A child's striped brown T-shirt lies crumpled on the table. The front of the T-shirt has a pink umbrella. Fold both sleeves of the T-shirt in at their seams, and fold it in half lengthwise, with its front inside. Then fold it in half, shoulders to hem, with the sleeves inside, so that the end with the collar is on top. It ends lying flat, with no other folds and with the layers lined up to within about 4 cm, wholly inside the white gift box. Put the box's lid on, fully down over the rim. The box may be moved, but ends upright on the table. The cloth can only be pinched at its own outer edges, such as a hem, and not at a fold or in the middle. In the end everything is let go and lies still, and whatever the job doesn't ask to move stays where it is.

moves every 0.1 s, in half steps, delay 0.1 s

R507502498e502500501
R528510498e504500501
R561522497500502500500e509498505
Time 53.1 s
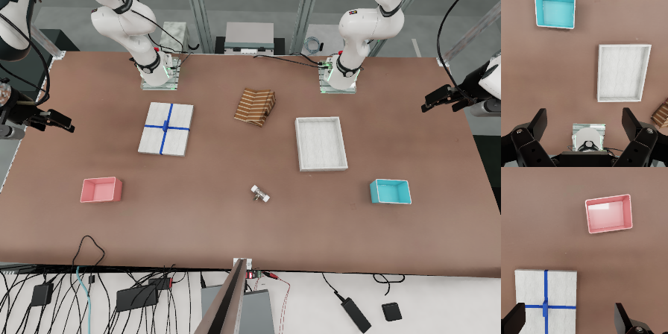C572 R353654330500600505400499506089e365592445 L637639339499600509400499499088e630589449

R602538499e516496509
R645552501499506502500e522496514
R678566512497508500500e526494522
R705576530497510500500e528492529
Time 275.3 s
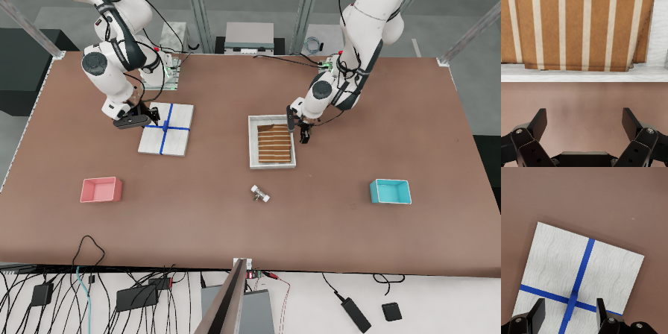C572 R391714369500600501402500479056e353589466 L565749375501600501497499600089e610595437

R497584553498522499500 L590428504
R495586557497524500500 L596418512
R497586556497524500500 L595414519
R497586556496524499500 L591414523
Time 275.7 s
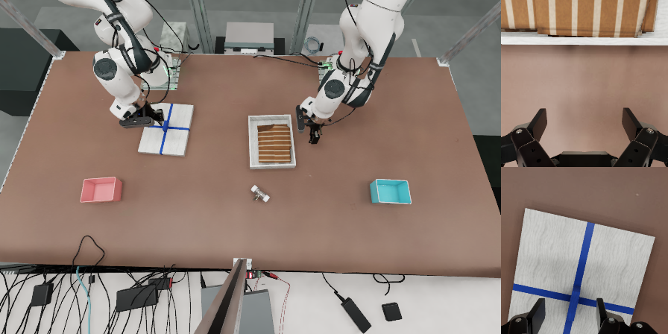C572 R391725376500600502401500489056e355589464 L576743372502600501497499600089e615592442

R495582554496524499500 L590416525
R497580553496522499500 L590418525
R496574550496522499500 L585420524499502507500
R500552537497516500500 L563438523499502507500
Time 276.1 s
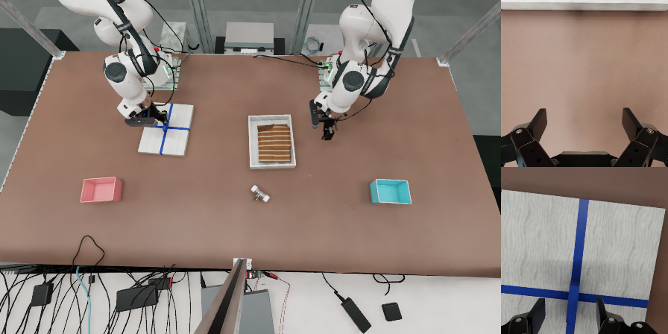C572 R390737384500600501400500499056e359589461 L589734373503600501496499600089e622589453

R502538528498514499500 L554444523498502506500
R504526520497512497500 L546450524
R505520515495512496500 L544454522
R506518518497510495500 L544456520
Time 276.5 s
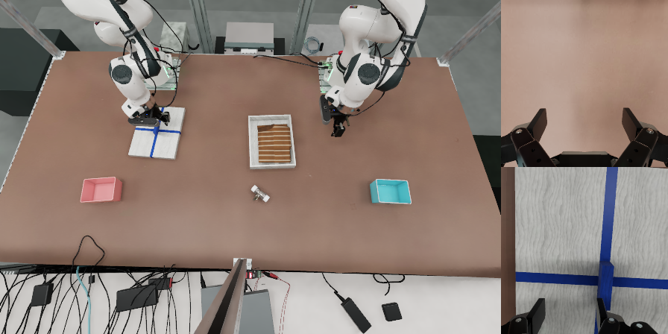C572 R389743387498600501400498504056e362589458 L597728373502600500496500600089e627588461

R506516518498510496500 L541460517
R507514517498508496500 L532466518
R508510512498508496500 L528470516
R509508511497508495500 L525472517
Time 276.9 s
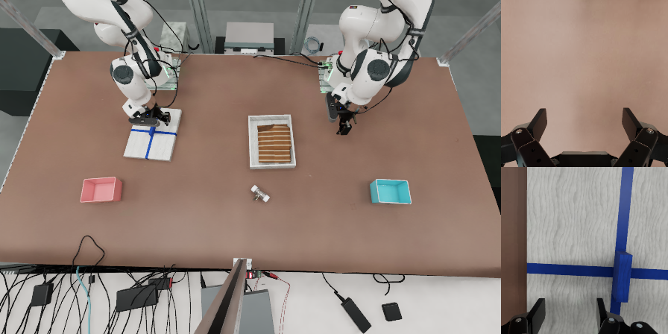C572 R389745388498600501400498505056e363589457 L601724374502600501495500600089e629588465

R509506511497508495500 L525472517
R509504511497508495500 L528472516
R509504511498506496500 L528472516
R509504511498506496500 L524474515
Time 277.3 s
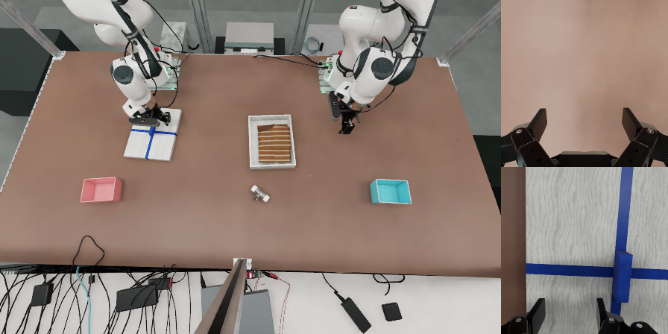C572 R389745388498600501400498506056e363589457 L603723374501600501495499600089e630588467

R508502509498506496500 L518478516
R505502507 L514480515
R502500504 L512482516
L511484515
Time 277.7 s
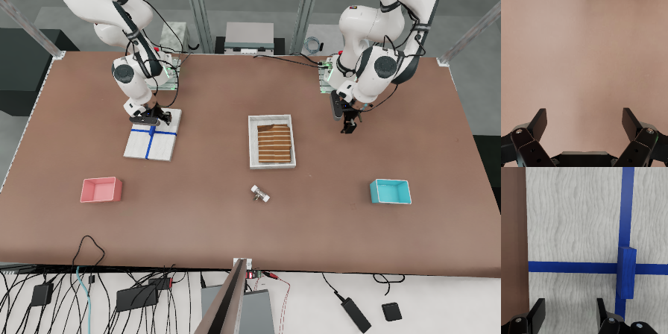C572 R390746389500600500400500508056e364589457 L605722374501600501495500600089e631588469

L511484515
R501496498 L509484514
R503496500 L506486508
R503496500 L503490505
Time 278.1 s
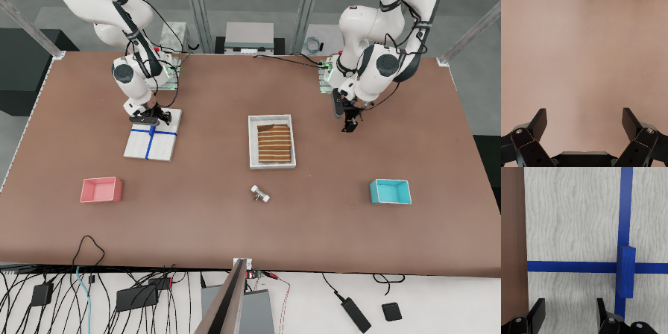C572 R389746390500600500400500509056e364589457 L606720375501600500497500600089e632588471

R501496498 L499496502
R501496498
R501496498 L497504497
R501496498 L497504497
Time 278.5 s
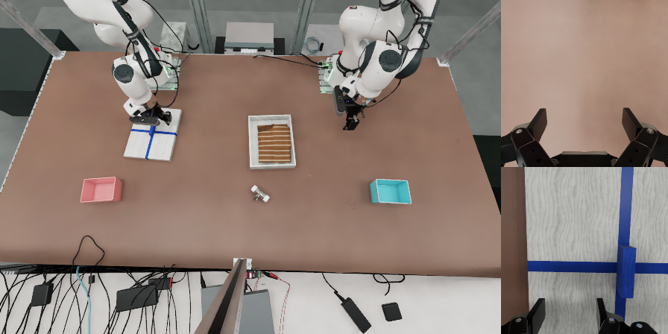C572 R389746390500600500400500509056e364589457 L606719376500600499498501600089e633589474

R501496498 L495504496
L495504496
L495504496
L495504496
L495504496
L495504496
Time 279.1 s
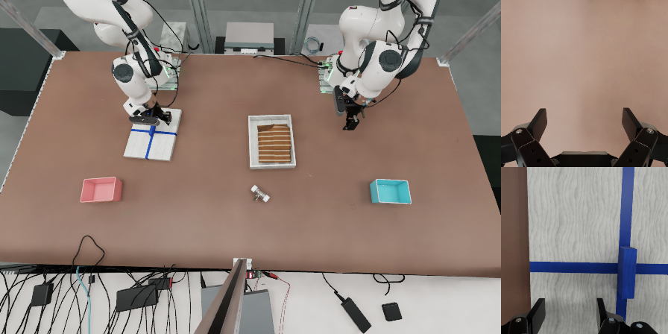C572 R390746389500600500400500509056e363589457 L606719376500600499498501600089e633589474

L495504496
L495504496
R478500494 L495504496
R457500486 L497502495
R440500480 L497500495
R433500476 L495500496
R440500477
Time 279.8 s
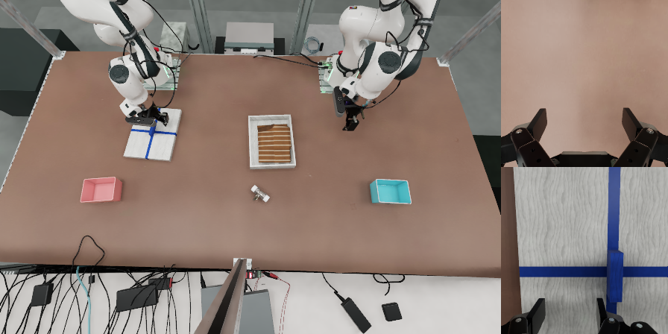C572 R385746388500600500401501511056e362589457 L606720376501600500498500600089e632588473

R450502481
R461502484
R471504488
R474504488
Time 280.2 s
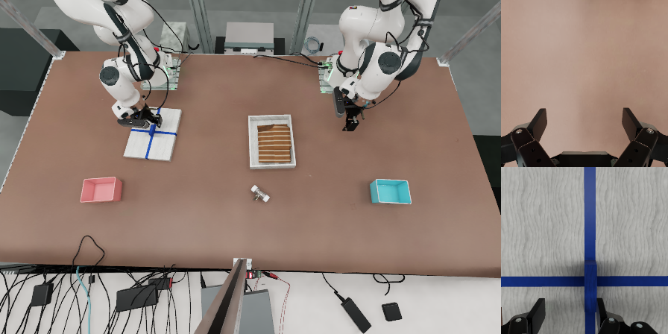C572 R379745385501600500401501511056e361589457 L606720376501600500497500600089e632588473

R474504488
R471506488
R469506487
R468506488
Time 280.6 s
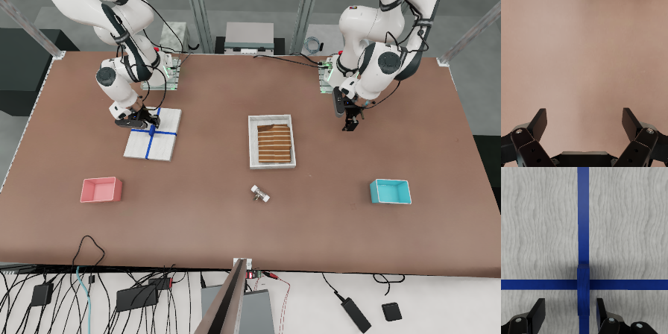C572 R377745384501600499401501511056e360589457 L606720376500600500497500600089e632588473

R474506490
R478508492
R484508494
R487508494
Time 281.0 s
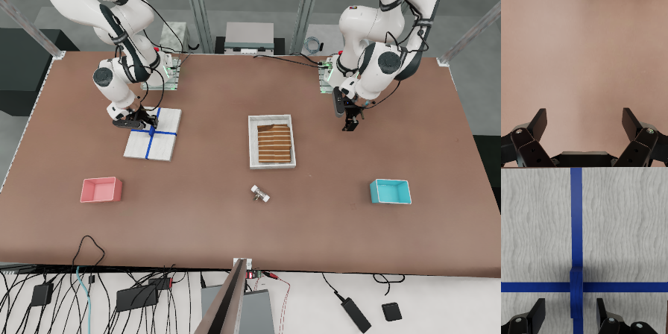C572 R375745384502600499401502511056e360589457 L606720376500600500497500600089e632588473

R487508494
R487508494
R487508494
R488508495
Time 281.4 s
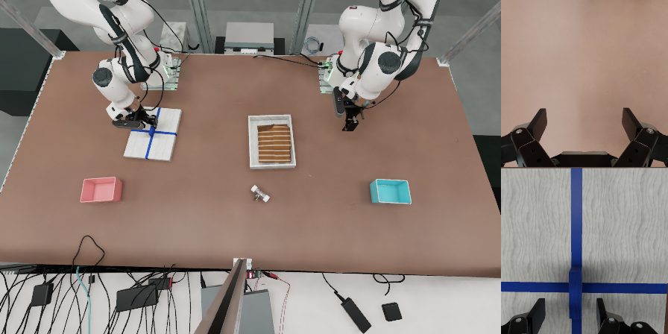C572 R374745384502600500400502510056e360590457 L606720376500600500497500600089e632588473

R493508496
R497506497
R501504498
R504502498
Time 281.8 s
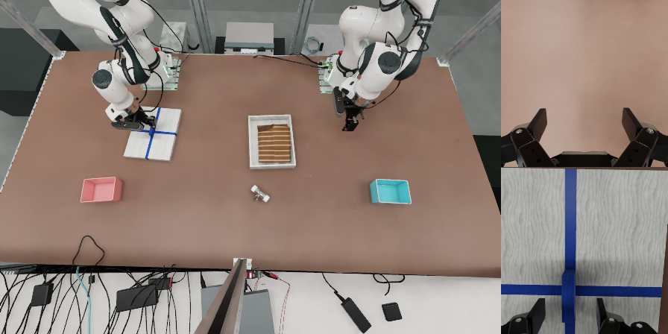C572 R372746383500600500400500509056e361590456 L606720376500600500497500600089e632588473

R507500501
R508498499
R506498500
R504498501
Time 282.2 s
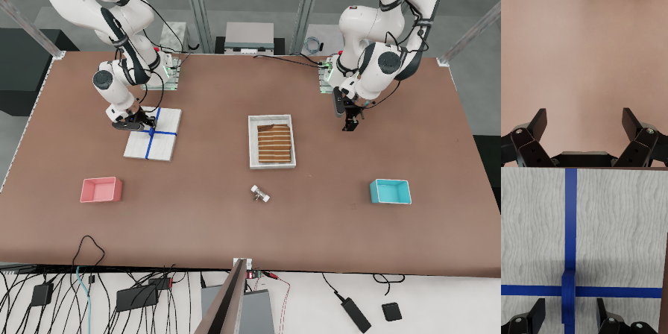C572 R372746383500600501400500508056e362590455 L606720376500600500497500600089e632588473

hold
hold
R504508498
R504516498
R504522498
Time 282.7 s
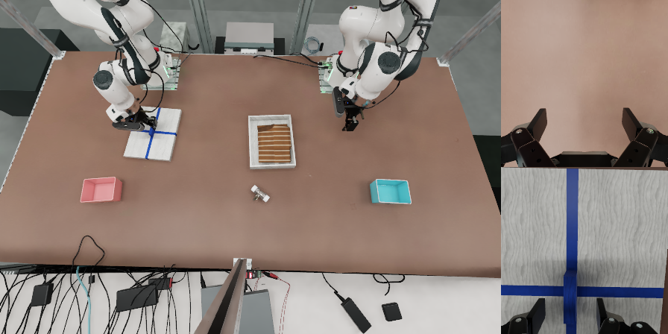C572 R373746383500600500400500509056e362590455 L606720376500600500497500600089e632588473

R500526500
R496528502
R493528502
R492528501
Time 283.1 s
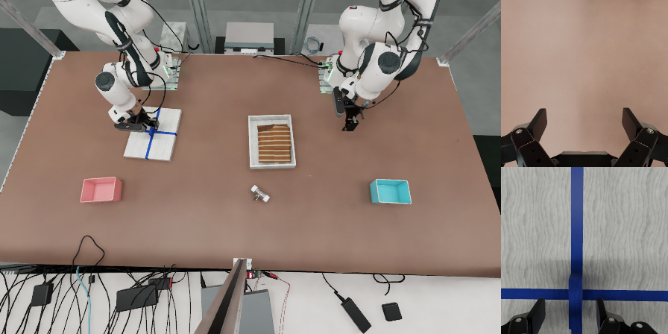C572 R375748383501600500400501510056e365590452 L606720376500600500497500600089e632588473

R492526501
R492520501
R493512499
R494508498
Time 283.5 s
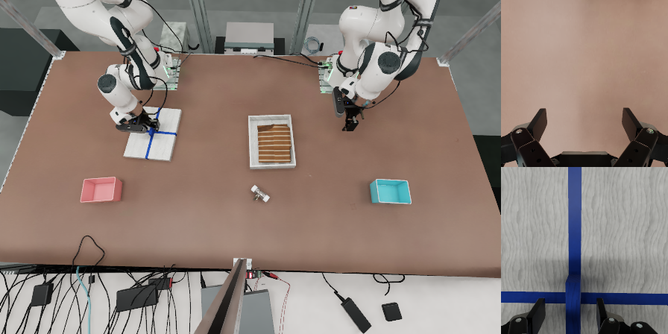C572 R374751383501600500400501510056e368591449 L606720376500600500497500600089e632588473

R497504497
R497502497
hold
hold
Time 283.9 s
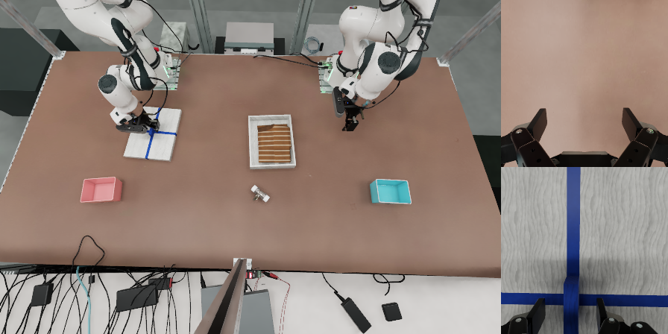C572 R374752383500600500400500509056e369591448 L606720376500600500497500600089e632588473

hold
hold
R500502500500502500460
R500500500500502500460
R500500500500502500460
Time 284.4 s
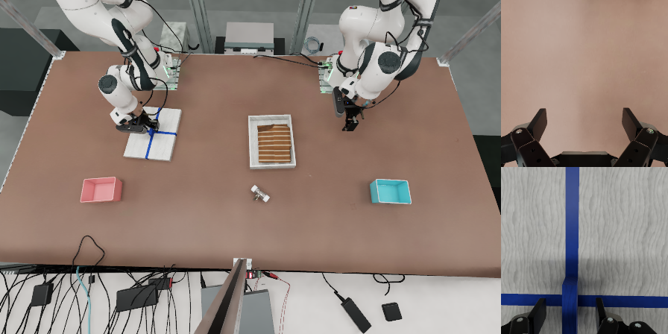C572 R373752383500600500400500509046e370591448 L606720376500600500497500600089e632588473

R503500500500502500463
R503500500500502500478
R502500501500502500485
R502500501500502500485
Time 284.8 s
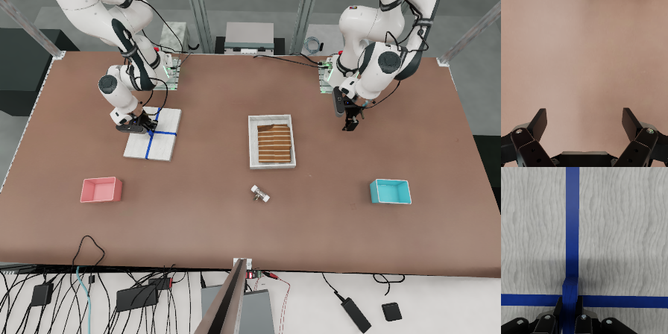C572 R373752383500600500400500509015e370591448 L606720376500600500497500600089e632588473

R502500501500502500485
hold
hold
hold
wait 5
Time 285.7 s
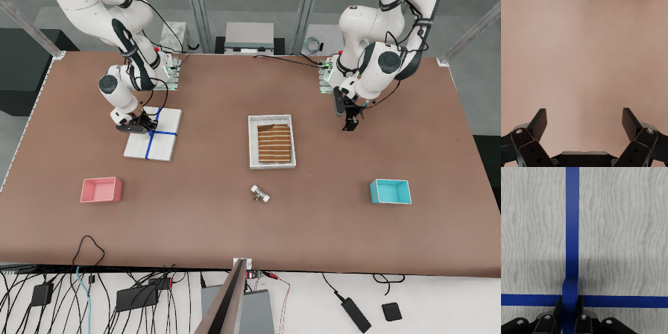C572 R373752383500600500400500510015e370591448 L606720376500600500497500600089e632588473

hold
R500474500
R500448500
R525414498
R548382497
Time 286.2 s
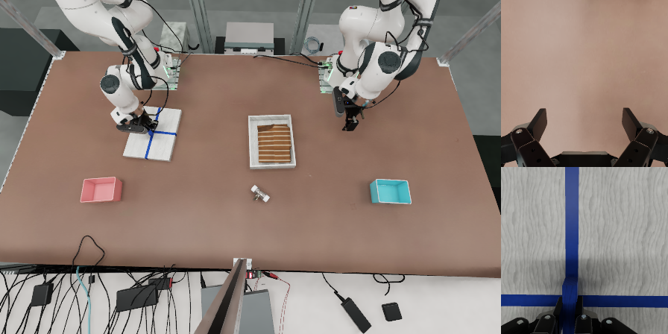C572 R374751383497600501401497510015e368591450 L606720376500600500497500600089e632588473

R572392494498496493490
R584412491497494492490
R585440494497494495490
R561466497
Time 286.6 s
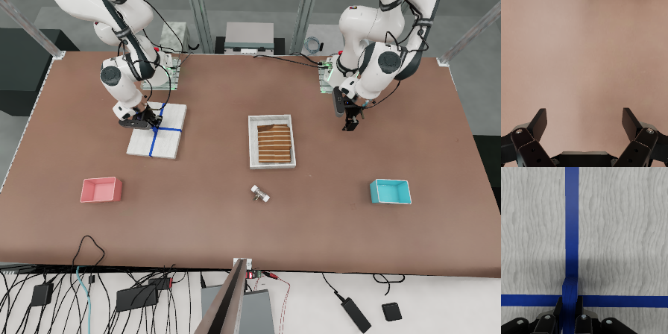C572 R386739381501600500400501510015e360589459 L606720376500600500497500600089e632588473

R565478496
R575480493503496503490
R586482490
R570486489
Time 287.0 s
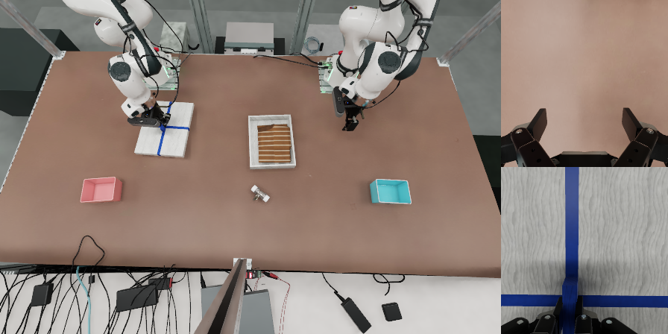C572 R397736381501600499400502508015e361589460 L606720376500600500497500600089e632588473

R570490487
R571490485
R581488483503498503490
R568488485
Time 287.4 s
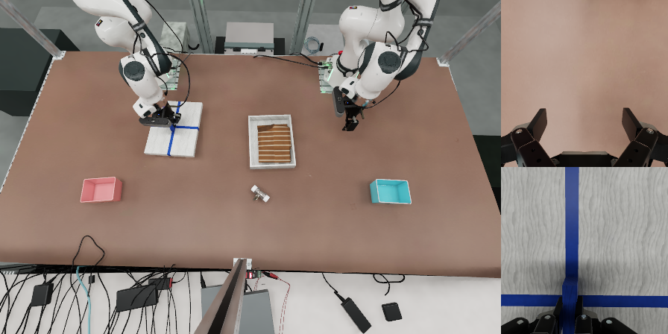C572 R409735381501600499400501507015e366589458 L606720376500600500497500600089e632588473

R571488485
R574488485
R584486486503498503490
R568488485
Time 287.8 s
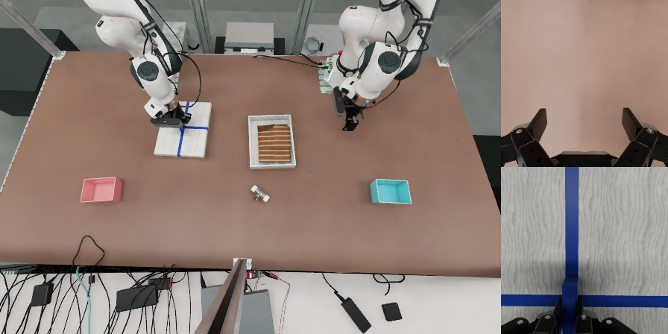C572 R421734380501600499400501506015e372590455 L606720376500600500497500600089e632588473

R571490485
R575490483
R584488483503498503490
R570488484
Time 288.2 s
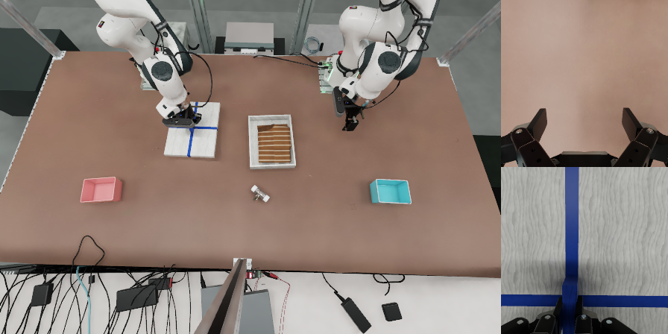C572 R433733379501600499400501505015e378591453 L606720376500600500497500600089e632588473

R573488484
R575490483
R585488481503498503490
R571490482
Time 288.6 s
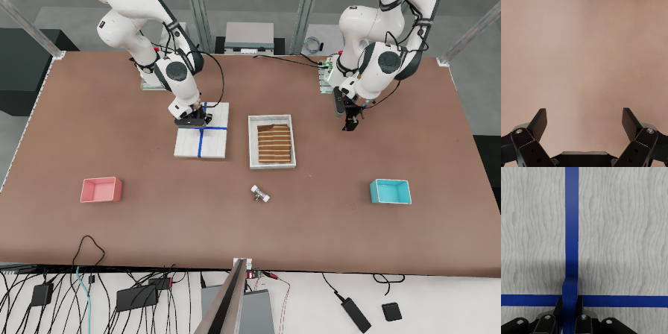C572 R445732378501600499400501503015e385593451 L606720376500600500497500600089e632588473

R574492482
R575492481
R584492480
R570490481503498503490
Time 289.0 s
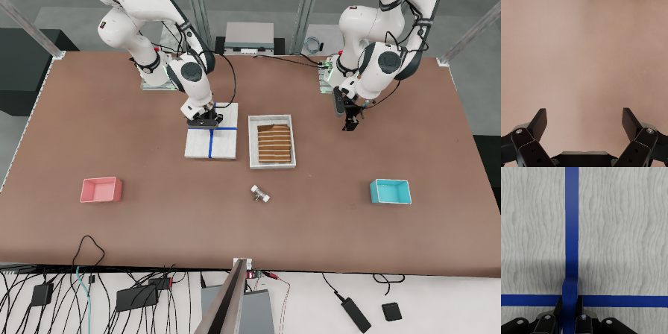C572 R457732377501600499400501502015e392595449 L606720376500600500497500600089e632588473

R574492479
R577492479
R586492477
R571492479
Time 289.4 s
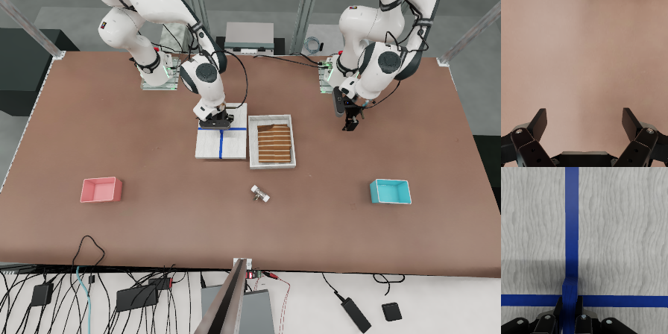C572 R469732376501600499400501501015e399599447 L606720376500600500497500600089e632588473

R574494479502498501490
R576494476
R585492476
R568492477
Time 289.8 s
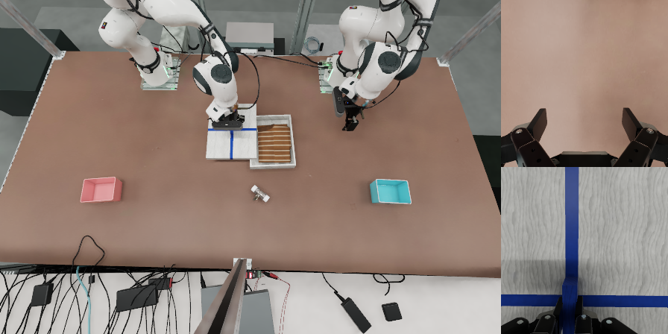C572 R481732375501600499400501500015e406603446 L606720376500600500497500600089e632588473

R572492475503498503490
R575492475
R585490473
R570490474
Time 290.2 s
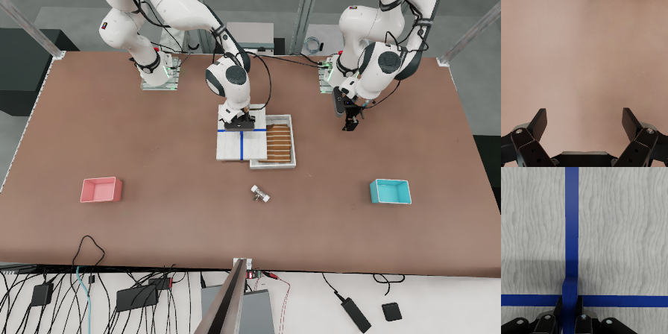C572 R493733375501600499400501499015e413608444 L606720376500600500497500600089e632588473

R576492473
R577492472502500501490
R586492471
R570490471502498501490
